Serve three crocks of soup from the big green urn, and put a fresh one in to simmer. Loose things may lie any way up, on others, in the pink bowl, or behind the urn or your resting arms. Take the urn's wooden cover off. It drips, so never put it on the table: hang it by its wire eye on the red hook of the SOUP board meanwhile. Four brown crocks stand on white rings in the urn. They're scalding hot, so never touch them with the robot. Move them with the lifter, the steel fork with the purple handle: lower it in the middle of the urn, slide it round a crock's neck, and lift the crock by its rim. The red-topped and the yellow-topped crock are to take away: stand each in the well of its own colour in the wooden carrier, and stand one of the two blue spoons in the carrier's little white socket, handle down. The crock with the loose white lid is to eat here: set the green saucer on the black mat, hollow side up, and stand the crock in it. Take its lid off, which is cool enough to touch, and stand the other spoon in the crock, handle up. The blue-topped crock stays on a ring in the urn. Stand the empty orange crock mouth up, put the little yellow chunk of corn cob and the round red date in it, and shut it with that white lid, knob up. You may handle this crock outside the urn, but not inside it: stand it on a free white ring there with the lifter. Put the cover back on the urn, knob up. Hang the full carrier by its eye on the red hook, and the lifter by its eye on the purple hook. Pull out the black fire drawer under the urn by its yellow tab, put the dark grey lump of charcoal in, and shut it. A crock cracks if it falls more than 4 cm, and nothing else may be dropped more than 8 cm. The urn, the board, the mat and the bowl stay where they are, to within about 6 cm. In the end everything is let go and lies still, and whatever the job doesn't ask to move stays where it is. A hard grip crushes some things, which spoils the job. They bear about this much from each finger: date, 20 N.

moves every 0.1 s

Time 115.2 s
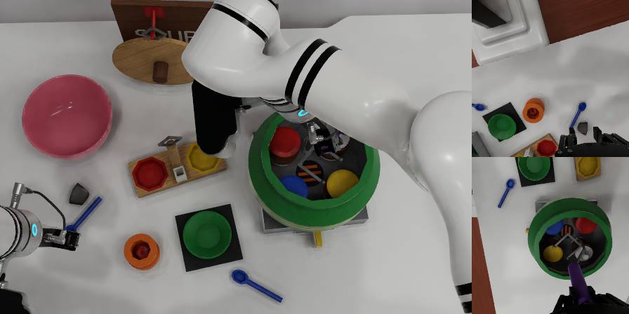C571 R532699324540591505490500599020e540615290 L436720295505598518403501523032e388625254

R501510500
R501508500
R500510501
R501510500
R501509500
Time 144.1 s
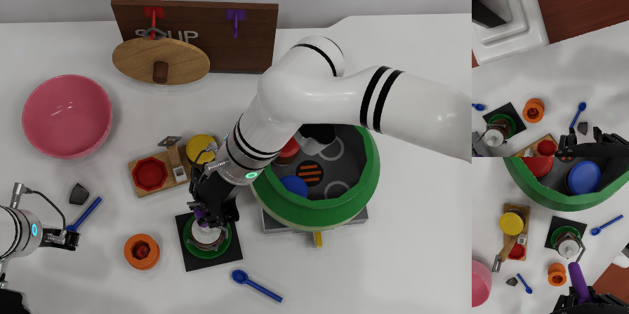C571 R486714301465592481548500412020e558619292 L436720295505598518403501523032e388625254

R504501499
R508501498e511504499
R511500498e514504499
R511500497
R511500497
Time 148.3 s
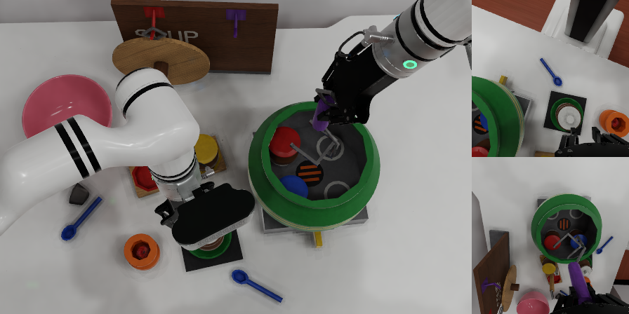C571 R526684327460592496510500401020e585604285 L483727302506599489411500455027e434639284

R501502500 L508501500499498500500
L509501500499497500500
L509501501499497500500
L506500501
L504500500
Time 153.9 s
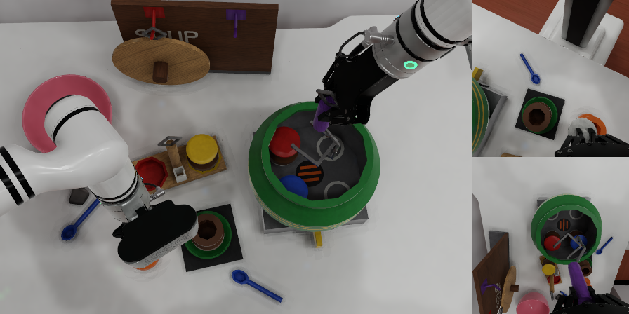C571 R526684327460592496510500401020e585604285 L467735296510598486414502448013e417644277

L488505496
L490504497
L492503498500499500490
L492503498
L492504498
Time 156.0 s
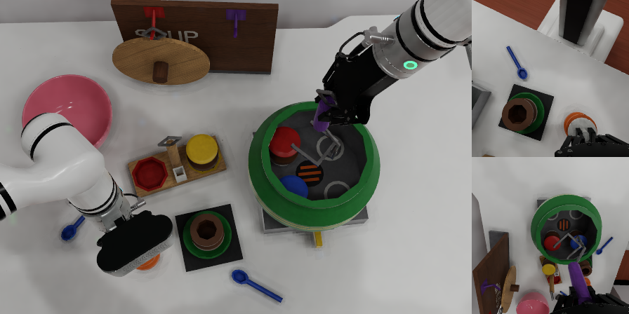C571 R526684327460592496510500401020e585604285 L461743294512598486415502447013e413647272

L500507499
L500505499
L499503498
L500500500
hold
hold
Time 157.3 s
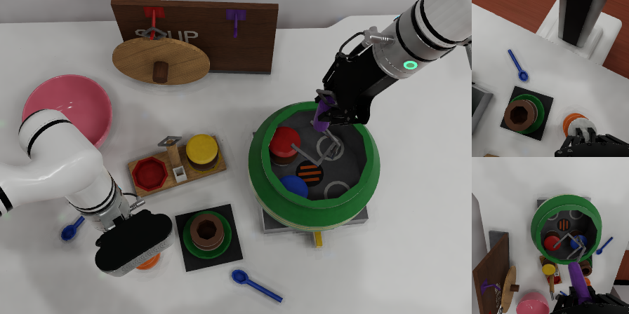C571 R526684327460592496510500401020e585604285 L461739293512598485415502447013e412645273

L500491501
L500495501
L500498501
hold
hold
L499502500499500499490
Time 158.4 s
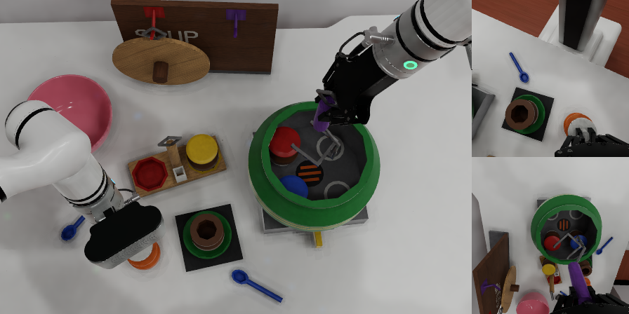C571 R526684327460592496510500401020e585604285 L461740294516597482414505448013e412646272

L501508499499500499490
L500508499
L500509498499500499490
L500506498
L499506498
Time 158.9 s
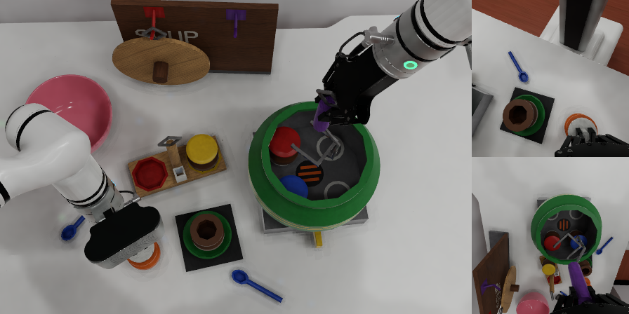C571 R526684327460592496510500401020e585604285 L461743294518597481414505449013e413647272

L500507499
L500505498
L500500500
L500500500
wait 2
L499496499
L499492499
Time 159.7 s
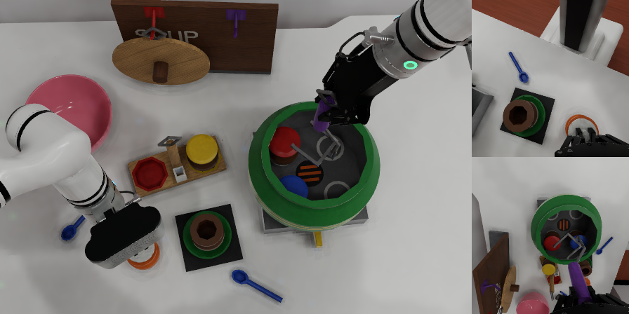C571 R526684327460592496510500401020e585604285 L461743294518596481414505449013e413647272

L499488499501499502490
L500486500502499503490
L500489500504500504490
L499493500504500505490
L499496499502501503490
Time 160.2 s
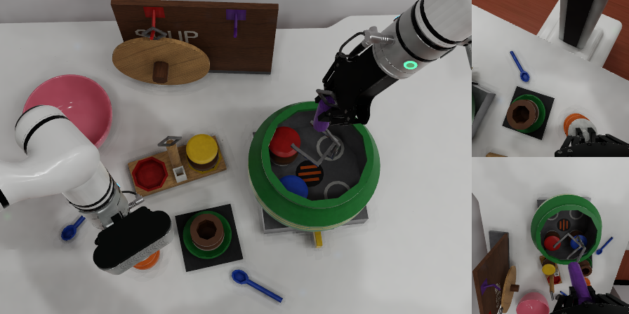C571 R526684327460592496510500401020e585604285 L461737294512598485415502447013e412644273

hold
hold
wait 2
L499503501
L499506501499500498490
L501507501498500497490
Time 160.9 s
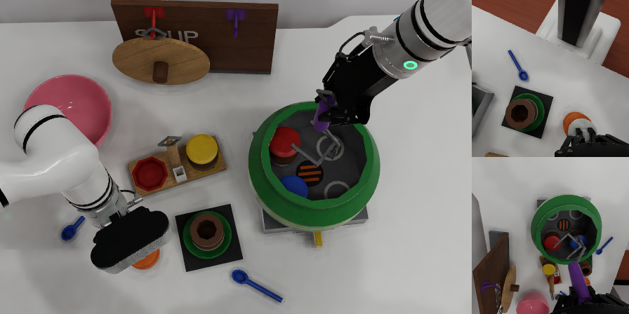C571 R526684327460592496510500401020e585604285 L460739294512598484414503448013e412645273

L501508500498500497490
L503508500499500497490
L502507500498500498490
L502507500
L502507500
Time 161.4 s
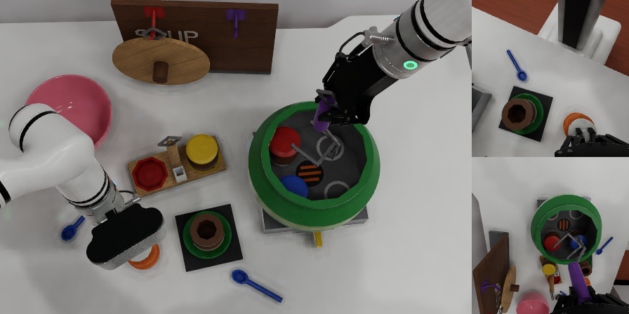C571 R526684327460592496510500401020e585604285 L461742294515597482414504449013e413646273

L503505500
L501504499
L501504499
L500504499
L500503499
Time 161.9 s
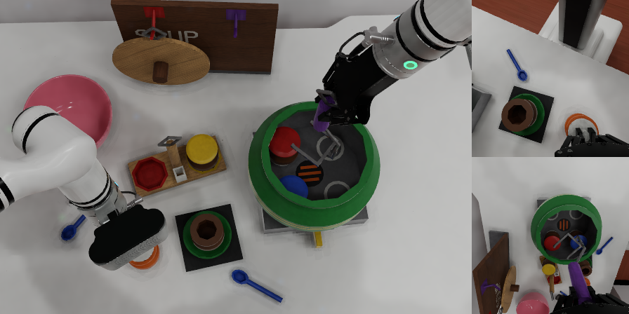C571 R526684327460592496510500401020e585604285 L461743294515597482414504449013e414647272

hold
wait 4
R501510500 L500501500500500500514
R501519500 L500501500500500500514
R501530499 L500501500500500500511
R500535500
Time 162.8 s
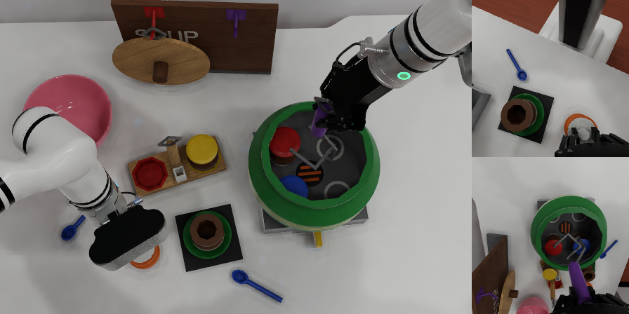C571 R526693328460592496510500401020e585608286 L461744294515597482414504449025e413647272

R500523499
R500520499 L499492501
R500525501 L498485503
R501526499 L490475506503499500500
R500518499 L482471506506499500500
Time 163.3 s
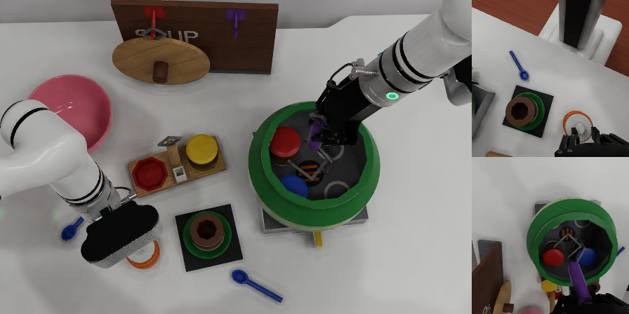C571 R526704327461592496510500401020e585614287 L459737295516597484414506449025e410644271

R500509500 L483481503504499500500
R501505500 L478486502506499500500
R501503500 L472485501510498500500
R501504500 L466484501511498501500
R500503500 L465485501511498501500
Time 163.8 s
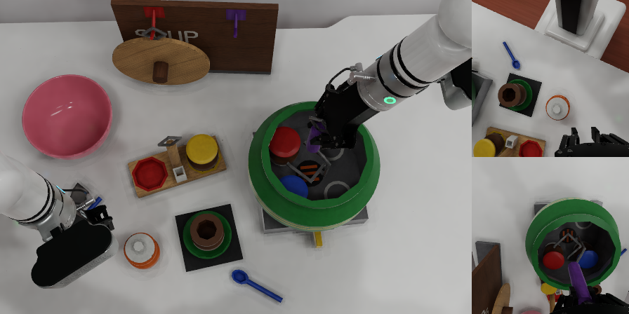C571 R526707327460592496510500401020e584616287 L446729295516599499415513448025e396637261

L464486502512497501500
L464487500512497501500
L476491500508498500500
L479492500506499501500
L479490501508499500500
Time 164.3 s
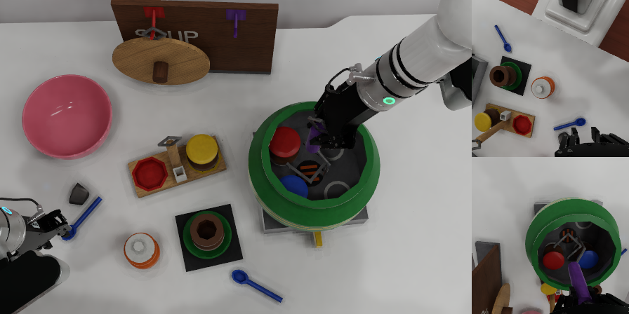C571 R526707327460592496510500401020e584616287 L433724295515598516417521449025e385630245

L478491500507499501500
L481494499505499501500
L487494501505499500500
L490495500503499500500
L492496500503500500500
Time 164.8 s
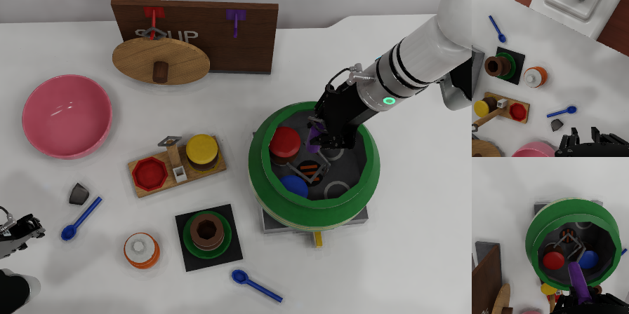C571 R526707327460592496510500401020e584616287 L425722295514596524417525449025e382626235

L493496501503499500500
L492496500502499501500
L493496501503500501500
L493496501503500500500
L494497500
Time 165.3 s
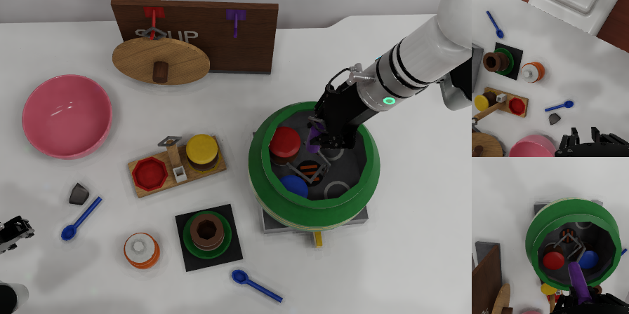C571 R526707327460592496510500401020e584616287 L422720294513595528418526450025e381624231

L497498501
L499499501
L499498501
L500498501
L500499501
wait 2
R497500503
R494500505
R491499505
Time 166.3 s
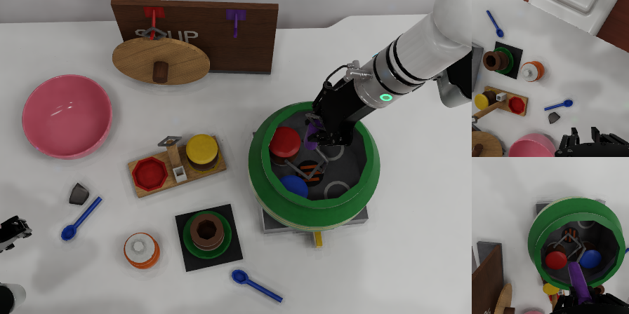C571 R525707329461592496510500400020e582617288 L422720294513595528418526450025e381624230

R491499505
R491499506
R490498505
R490498505
R490498506
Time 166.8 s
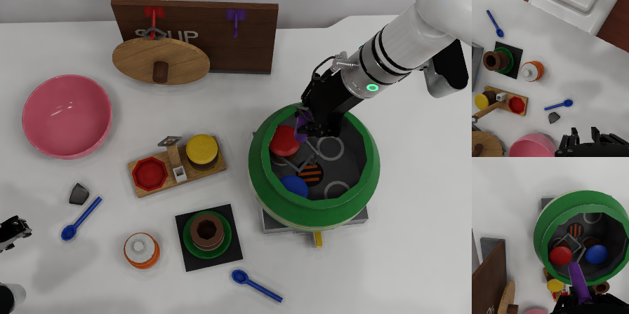C571 R521707332461592496510500400020e577618290 L422720295513595528418526450025e381624230

R490499506
R489498505
R489498505
R490498505
R493497502
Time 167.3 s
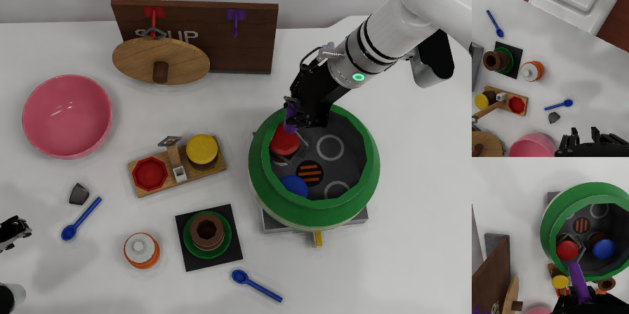C571 R518707335461592496510500400020e571620291 L422720295513595528418526450025e381624230

R495496500
R497494500
R498492499
R499489499
R500487499
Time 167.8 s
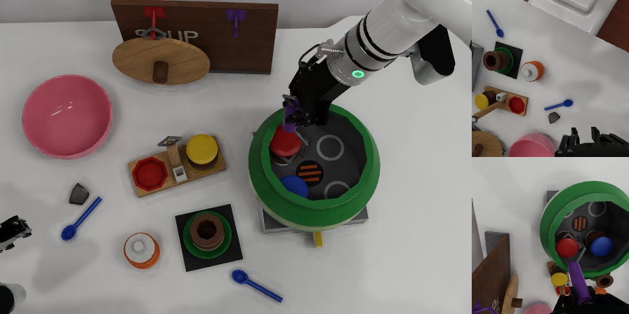C571 R517705335461592496510500401020e572617291 L422720295513595528418526450025e381624230

R509484491
R519483482
R520474487
R514465494
R503459498
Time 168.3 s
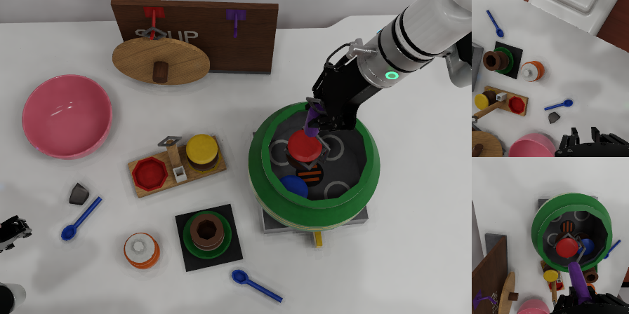C571 R524693329461592496510499401020e582609287 L422720295513595528418526450025e381624230

R500458500
R498457501
R498457501
R498473501
R498490501
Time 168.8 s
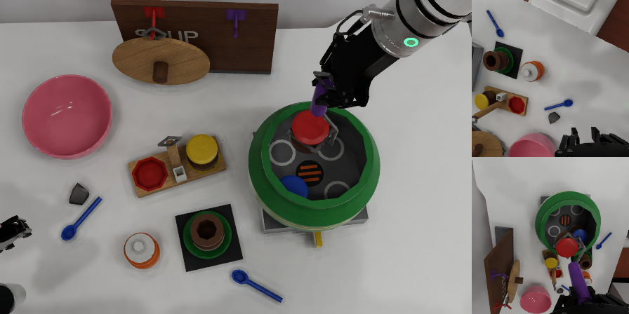C571 R524676329461592496510500401020e581600285 L422720295513595528418526450025e381624230

R499498499
R499498499
R499498499
R499498499
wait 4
R495496492500502501490
R490493483500503500490
R484492480501504500490
R478491480501505500490
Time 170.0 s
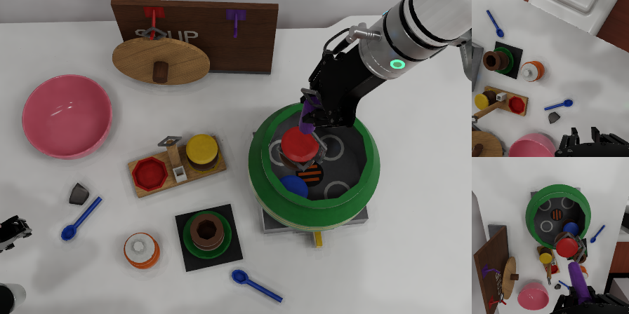C571 R519673321460592498504499400020e584596283 L422720295513595528418526450025e381624230

R483493486
R479495490501502500490
R472497491501505500490
R473497491
R473500494501502500490
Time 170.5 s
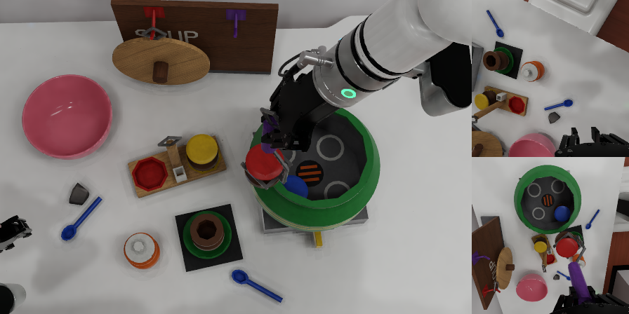C571 R507671315460592501497500400020e581592282 L422720295513595528418526450025e381624230

R468503496501504500490
R470502495501502500490
R471504497501503500490
R467506500500504500490
R470505499500502500490
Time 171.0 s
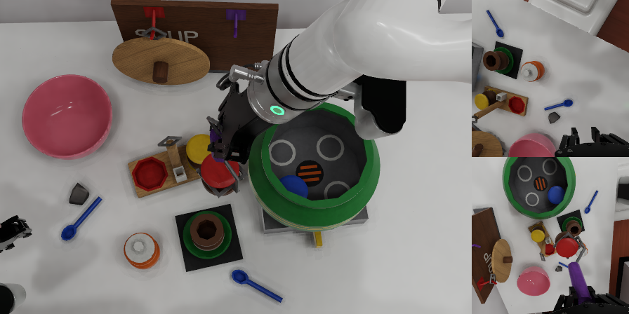C571 R491673313460592504490499401020e570591285 L422720295513595528418526450025e381624230

R471508501501503500490
R468511503501504500490
R471509502
R472512503501502500490
R471516507500505500490
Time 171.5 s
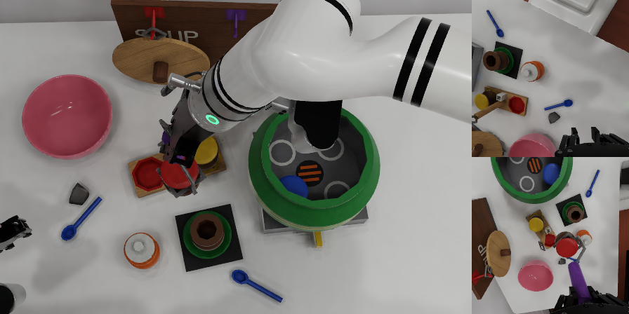C571 R477678315460592507482500402020e558593287 L422720295513595528418526450025e381624230

R473513505
R476517506501503499490
R475522509501504499490
R478519507500502500490e478521504
R482521509500503500490e481524503
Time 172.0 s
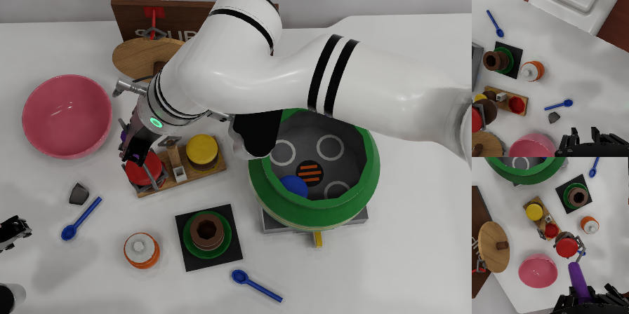C571 R464686319461591510476500403020e544601288 L422720295513595528418526450025e381624230

R485528513500505500490
R487525510500504500490
R491525511500503500490
R494527513500503499490
R496526511499503499490
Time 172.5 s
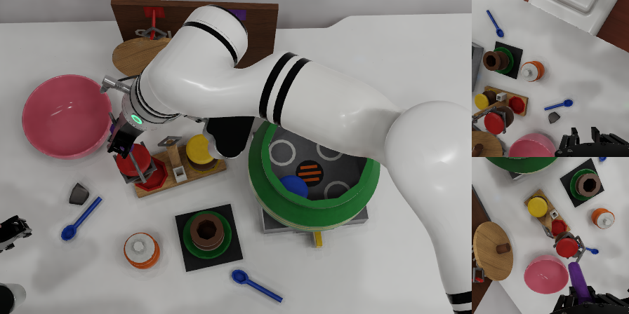C571 R459698325462592513470501405020e536611288 L422720295513595528418526450025e381624230

R498516504
R501513502500502500490
R503513504
R504514505
R504512505
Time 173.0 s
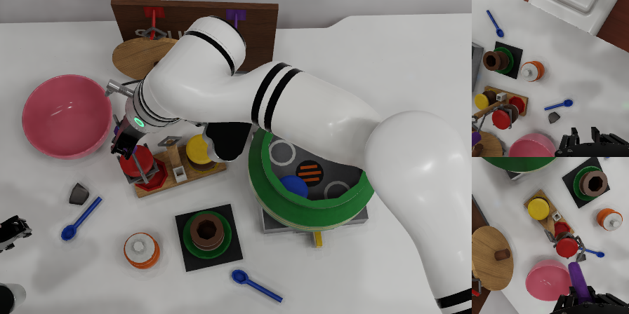C571 R459704327462592513468500405020e534616288 L422720295513595528418526450025e381624230

R503510504
R502507504
R503506503
R504507502
R505508502
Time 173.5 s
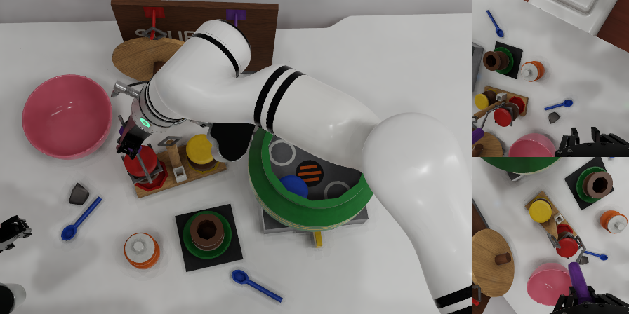C571 R460708328462592513467500405020e534618288 L422720295513595528418526450025e381624230

R504506502
R502503501
R501501502
R501501502
hold
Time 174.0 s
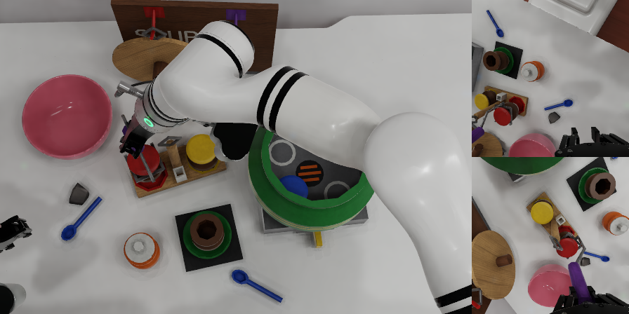C571 R461708328462592514468501405020e535619288 L422720295513595528418526450025e381624230

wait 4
R500507499
R501514499
R501516498
R501512499
R500509500
